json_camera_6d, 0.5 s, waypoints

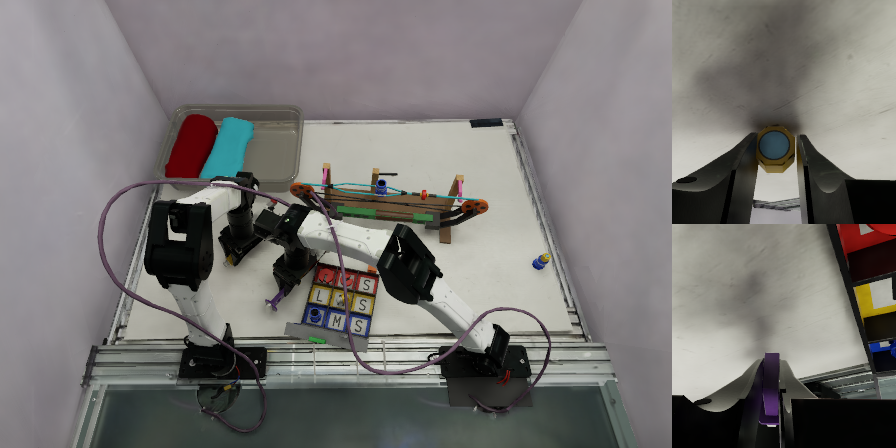R -124 162 956, -9 61 78, 79 53 -32, 10. L -274 88 1028, -10 59 80, 70 61 -37, 25. Camera 944, -2 -50 -86
{"right": {"position": [-0.124, 0.162, 0.956], "rotation": [0.608, -0.587, 0.534, 0.788, 0.527, -0.319], "gripper": 0.010}, "left": {"position": [-0.274, 0.088, 1.028], "rotation": [0.704, -0.527, 0.476, 0.704, 0.610, -0.365], "gripper": 0.025}}

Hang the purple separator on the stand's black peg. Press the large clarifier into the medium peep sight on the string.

{"right": {"position": [-0.014, 0.049, 0.880], "rotation": [0.329, -0.924, 0.193, 0.944, 0.326, -0.047], "gripper": 0.000}, "left": {"position": [-0.232, 0.064, 0.953], "rotation": [0.663, -0.709, 0.239, 0.743, 0.588, -0.318], "gripper": 0.000}}
